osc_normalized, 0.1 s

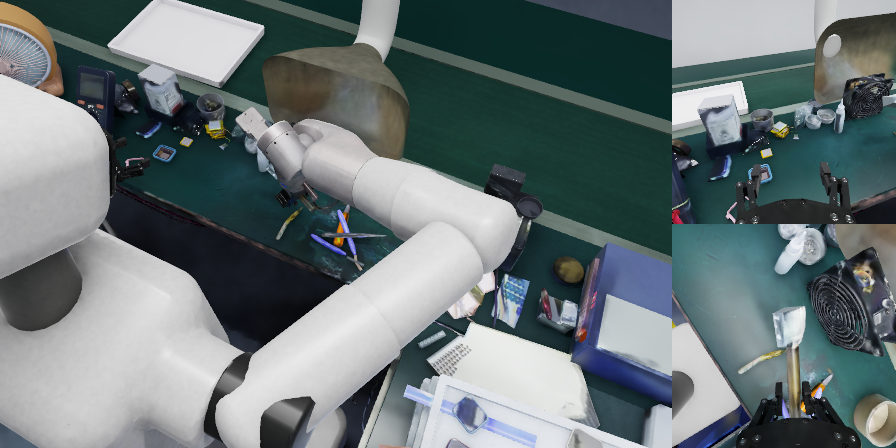R 430 -17 110, 31 17 -94, 86 -47 20, 23. L 362 329 139, 93 -26 -27, -28 -96 -3, 70. Camera -62 -342 966, 46 23 -86, 43 -90 -1

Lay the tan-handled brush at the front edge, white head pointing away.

[-0.003, 0.150, -0.043, 0.124, 0.003, -0.339, 1.00, 0.000, 0.000, 0.000, 0.000, 0.000, 0.000, -1.00]
